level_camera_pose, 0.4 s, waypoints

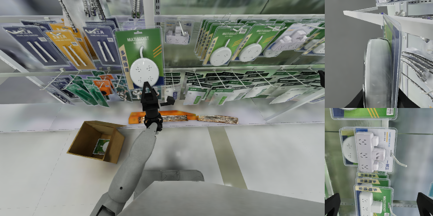R 675 239 364, -5 4 100, 0 -100 4, 89. L -59 288 296, -11 -87 47, -15 49 86, 30. Base. Camera 1164, 0 84 54, 100 0 0
R669560341495504600500400504089 L485572324489413547485549586030 B500500500

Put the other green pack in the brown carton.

L451584321464428560470570565000
